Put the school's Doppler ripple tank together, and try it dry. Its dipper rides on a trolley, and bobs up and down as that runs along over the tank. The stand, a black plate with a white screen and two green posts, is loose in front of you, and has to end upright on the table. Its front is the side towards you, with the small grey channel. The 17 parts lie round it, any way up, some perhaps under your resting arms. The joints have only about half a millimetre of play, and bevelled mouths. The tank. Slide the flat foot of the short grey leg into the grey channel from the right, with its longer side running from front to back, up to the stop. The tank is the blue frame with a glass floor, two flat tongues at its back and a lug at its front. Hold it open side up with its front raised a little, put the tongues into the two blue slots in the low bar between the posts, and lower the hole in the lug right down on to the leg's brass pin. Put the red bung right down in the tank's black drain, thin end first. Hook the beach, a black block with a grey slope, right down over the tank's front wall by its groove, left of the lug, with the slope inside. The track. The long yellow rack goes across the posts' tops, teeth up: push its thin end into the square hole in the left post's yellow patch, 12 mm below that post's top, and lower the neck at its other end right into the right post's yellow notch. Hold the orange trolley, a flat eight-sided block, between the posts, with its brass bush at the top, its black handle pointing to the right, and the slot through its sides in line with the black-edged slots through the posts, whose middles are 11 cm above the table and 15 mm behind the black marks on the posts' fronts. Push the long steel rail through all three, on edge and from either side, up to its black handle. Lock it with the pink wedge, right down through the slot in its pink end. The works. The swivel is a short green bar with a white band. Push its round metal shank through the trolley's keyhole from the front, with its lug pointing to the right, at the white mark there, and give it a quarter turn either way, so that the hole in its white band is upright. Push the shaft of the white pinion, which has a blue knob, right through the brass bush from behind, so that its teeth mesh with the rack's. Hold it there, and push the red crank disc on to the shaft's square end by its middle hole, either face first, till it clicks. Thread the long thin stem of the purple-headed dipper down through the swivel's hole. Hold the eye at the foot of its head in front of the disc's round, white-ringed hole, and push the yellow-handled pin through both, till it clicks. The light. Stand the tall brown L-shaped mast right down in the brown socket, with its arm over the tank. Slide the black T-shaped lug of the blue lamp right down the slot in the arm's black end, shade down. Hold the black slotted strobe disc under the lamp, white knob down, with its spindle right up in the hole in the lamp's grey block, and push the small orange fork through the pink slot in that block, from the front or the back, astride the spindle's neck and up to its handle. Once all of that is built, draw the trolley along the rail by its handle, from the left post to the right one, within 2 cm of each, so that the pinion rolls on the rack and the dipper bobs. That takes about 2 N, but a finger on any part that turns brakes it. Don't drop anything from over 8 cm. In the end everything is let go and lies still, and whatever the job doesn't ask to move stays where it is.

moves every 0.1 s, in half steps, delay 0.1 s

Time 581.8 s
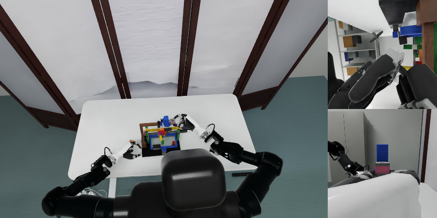C555 R512725381402482493493500600023e615711318 L463773359594533495509490599034e390716282

R472518500 L481516515510516531500
R479512496 L481518515510516531500
R492502499 L484518518508516529500
R500500500 L486518521507514531500
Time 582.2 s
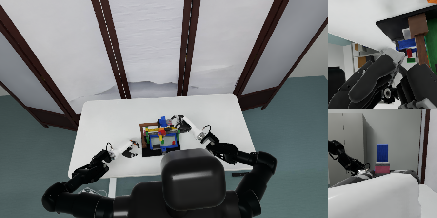C555 R508728381402480493493500600023e612715320 L460777362583554486524487596034e391714286

L486518524508514532500
L486516527508514532500
L487516531507512531500
L488512536508510532500
